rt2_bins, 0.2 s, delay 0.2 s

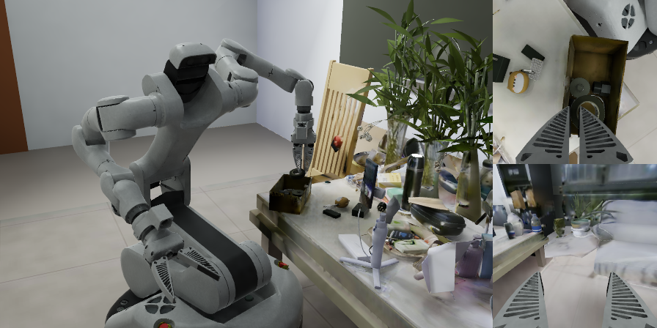R 336 -267 174, 93 -2 -38, -2 -100 0, 119. L -86 605 125, 9 -6 -99, -82 -58 -3, 14. Base. Camera 1149 -856 846, -69 64 -34, 68 73 0

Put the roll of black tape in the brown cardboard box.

0 128 128 128 128 128 128 2 122 129 115 129 126 122 236 128 128 128
